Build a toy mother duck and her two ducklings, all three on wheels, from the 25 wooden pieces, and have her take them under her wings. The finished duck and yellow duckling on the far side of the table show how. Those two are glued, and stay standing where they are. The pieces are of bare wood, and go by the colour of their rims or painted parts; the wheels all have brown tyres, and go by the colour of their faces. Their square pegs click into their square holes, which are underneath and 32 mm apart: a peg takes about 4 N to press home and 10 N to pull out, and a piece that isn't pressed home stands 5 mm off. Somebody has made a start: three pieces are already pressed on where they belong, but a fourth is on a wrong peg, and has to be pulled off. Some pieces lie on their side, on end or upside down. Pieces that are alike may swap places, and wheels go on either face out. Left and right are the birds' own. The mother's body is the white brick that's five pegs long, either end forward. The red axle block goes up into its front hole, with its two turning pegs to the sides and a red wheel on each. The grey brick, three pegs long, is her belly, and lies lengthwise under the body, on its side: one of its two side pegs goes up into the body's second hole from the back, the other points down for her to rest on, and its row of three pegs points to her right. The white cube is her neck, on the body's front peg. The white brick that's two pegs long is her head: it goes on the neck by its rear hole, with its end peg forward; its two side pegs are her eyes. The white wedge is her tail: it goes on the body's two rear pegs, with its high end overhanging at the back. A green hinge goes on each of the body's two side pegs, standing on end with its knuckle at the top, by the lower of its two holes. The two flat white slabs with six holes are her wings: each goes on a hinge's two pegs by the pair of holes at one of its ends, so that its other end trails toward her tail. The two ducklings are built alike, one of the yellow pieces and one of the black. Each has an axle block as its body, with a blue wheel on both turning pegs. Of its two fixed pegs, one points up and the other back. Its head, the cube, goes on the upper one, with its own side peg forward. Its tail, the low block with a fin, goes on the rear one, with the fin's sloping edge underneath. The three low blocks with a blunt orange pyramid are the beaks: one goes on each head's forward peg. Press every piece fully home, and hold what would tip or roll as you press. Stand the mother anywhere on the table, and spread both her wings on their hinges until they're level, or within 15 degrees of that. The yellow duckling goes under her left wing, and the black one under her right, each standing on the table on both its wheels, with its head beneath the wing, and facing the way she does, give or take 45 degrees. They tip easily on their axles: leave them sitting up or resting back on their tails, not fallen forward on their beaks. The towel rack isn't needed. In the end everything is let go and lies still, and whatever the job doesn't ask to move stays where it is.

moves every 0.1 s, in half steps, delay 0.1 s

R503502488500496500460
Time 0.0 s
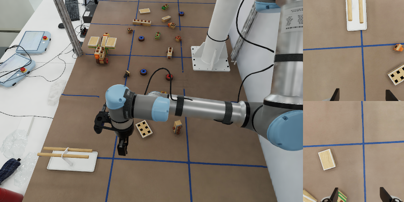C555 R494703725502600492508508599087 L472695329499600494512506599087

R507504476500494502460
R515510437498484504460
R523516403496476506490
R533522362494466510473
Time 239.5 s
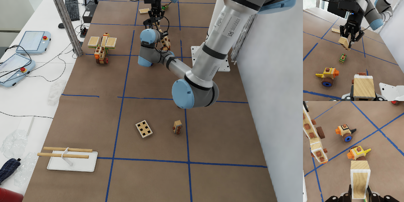C555 R507716575503587451417529547031 L513697519527555579592461495032

R514382291422470510490
R527390306422468508490
R537398320426466508490
R539420346440470505490
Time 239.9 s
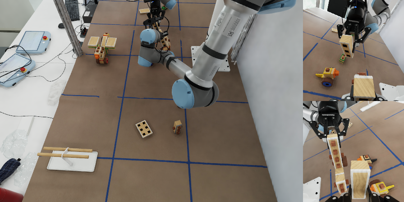C555 R508703550507568427411537527031 L513697519527555579592461495032

R536442368452474504490
R527464399468482504490
R518480421480488503490
R511490445490494500490
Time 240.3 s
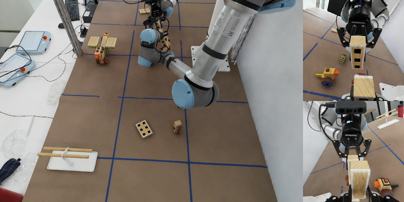C555 R512695534514551415408539508031 L513697519527555579592461495032

R506496462494496500490
R503498476
R501498484
R500498490
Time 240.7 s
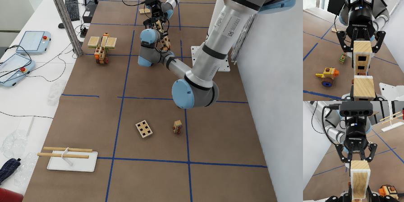C555 R513694529516548414408539505031 L513697519527555579592461495032

R500498494
R500498496
hold
hold
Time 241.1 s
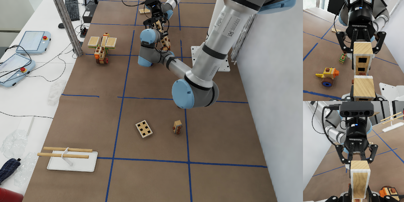C555 R513694528516548414408539505031 L513697519527555579592461495032

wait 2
R502502496
R504504492496500500490
R504504492
R502504490
R502504492
R500502492
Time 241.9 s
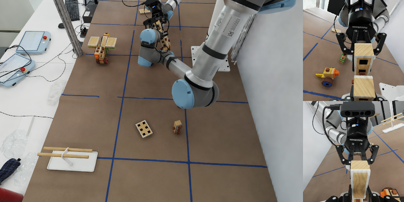C555 R513695527516547413408539504031 L513697519527555579592461495032

R500502492
R500502492
R500502492
R500502492
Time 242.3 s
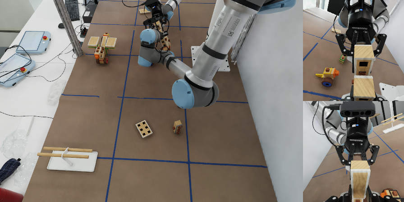C555 R513695526516546413408539504031 L513697519527555579592461495032

R500502490
R500502490
R500502490
R500502490
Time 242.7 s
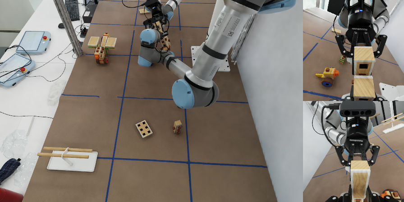C555 R513695525516546413408539504031 L513697519527555579592461495032

R500502490
R499500488
R500500490
R500500492
